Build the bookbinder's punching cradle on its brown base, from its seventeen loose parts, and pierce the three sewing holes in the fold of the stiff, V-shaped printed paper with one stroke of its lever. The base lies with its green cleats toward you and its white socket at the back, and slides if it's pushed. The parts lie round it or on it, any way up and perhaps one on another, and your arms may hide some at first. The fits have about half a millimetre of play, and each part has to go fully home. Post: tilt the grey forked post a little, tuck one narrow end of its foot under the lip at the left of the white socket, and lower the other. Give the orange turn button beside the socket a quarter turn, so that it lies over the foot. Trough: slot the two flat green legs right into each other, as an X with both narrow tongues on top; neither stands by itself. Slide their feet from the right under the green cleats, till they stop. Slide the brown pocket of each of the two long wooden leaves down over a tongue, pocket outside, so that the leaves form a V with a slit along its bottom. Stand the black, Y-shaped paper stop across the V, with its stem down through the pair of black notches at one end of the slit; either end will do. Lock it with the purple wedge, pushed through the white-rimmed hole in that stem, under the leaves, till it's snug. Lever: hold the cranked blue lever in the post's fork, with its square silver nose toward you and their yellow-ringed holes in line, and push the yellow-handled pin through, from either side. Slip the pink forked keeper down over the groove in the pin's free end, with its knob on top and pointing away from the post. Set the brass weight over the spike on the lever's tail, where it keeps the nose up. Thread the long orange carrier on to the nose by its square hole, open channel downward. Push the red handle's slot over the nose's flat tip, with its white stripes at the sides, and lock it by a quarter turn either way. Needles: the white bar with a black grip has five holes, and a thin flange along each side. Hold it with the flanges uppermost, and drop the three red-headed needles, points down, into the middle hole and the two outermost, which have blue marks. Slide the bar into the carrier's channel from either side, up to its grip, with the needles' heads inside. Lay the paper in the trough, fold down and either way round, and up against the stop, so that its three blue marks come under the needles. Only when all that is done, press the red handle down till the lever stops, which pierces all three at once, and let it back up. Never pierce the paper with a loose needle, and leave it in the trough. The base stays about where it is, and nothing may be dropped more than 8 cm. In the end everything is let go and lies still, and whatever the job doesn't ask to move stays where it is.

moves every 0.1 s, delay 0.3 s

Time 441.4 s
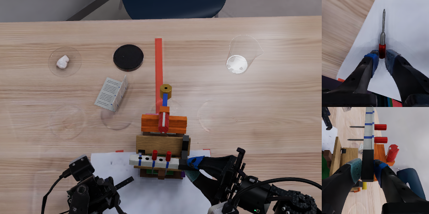C571 R509658277413521544511420559014e581621214 L467702264499600503586500551008e462640209

L468491514501508502493
L464493516502508502493
L466496515501510501492
L464497513500509503492
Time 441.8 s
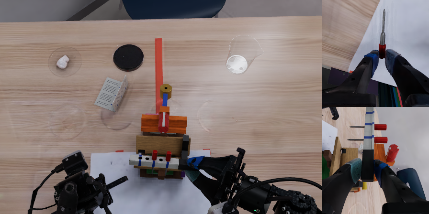C571 R509658277413521544511420559014e581621214 L462697266500600502590499545008e458640210

L475498509500505502492e477496509
L480498509501504502492e479496507
L480498508501505503492
L482498508501504502492
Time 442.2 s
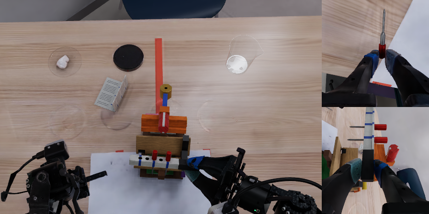C571 R509658277413521544511420559014e581621214 L450695270501600503594498533008e450640214

L486498507501503501492
L490498505
L492501504501501501492e488496502
L494504503e488496502
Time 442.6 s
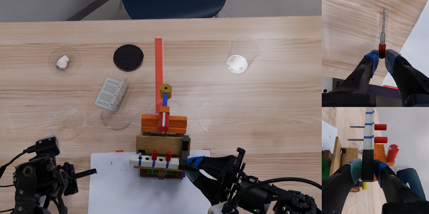C571 R509658277413521544511420559014e581621214 L446695272500600503596500528008e445639216

L493503501
L496503501
L500505501501501500492
L501505501
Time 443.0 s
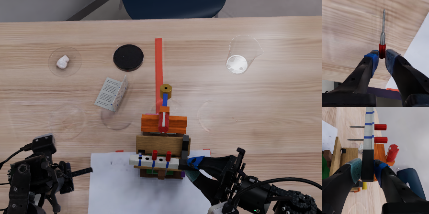C571 R509658277413521544511420559014e581621214 L444696273500600504596499527008e442638217

L501502500e494498501
Le494498501
L497499501
L496498502
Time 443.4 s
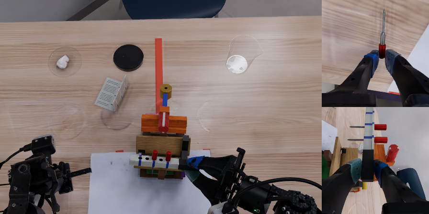C571 R509658277413521544511420559014e581621214 L444698273500600504596499527008e442638217

L498499501
L498499501
hold
hold
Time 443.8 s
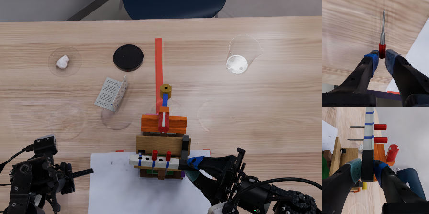C571 R509658277413521544511420559014e581621214 L444698273500600504596499526008e441637217

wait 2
L500504500
L500508500
L501509500
L502509500499501500492
